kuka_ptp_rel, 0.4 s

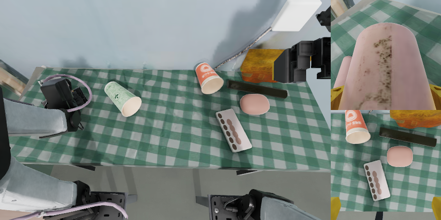R joints -12 76 97 -85 -5 -12, 268 -273 300, 46 0 -89, 1 -100 0, 94. L joints 17 99 30 34 -22 -7, 356 404 35, 61 59 -53, 63 -77 -13, 73. Camera 46 5 549, 46 2 -89, 3 -100 0

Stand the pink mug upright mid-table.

L: PTP_REL {A1 -1.84, A2 -10.86, A3 6.55, A4 -21.07, A5 -1.03, A6 -2.82}
L: GRIP(66.8)
